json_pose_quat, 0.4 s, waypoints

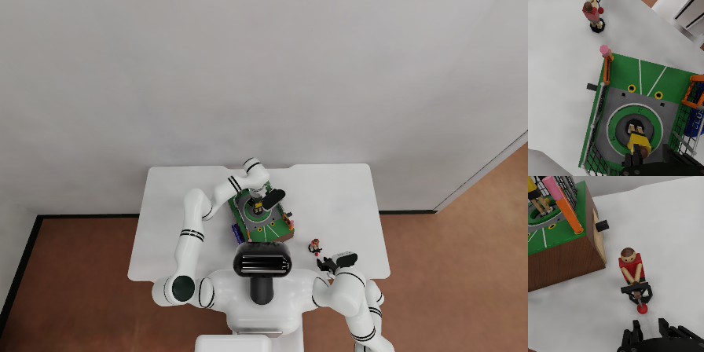R 192 -258 48, 54 38 -75, 30 -92 -25, 29. L 396 26 246, 9 2 -100, -62 78 -4, 35. Camera -129 -25 1441, 48 2 -88, -1 -100 -2
{"right": {"position": [0.192, -0.258, 0.048], "rotation": [0.170, -0.930, -0.106, -0.307], "gripper": 0.029}, "left": {"position": [0.396, 0.026, 0.246], "rotation": [0.045, -0.332, 0.942, -0.006], "gripper": 0.035}}

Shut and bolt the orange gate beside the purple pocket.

{"left": {"position": [0.341, 0.037, 0.249], "rotation": [0.000, -0.524, 0.851, -0.042], "gripper": 0.032}}
